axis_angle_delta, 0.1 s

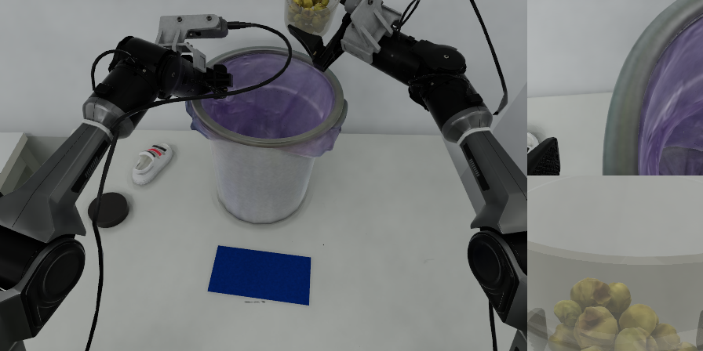R 560 -68 410, 68 73 5, 60 -60 53, 80. L 535 124 281, 72 -13 -68, -8 -99 9, 77. Camera -8 16 690, 63 -1 -77, 0 -100 2

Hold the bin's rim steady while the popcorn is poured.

right position: 0.1 0.0 -0.1; rotation: -0.34 0.74 0.58 0.3; gripper: 3.9
left position: 0.0 0.0 0.0; gripper: 7.6
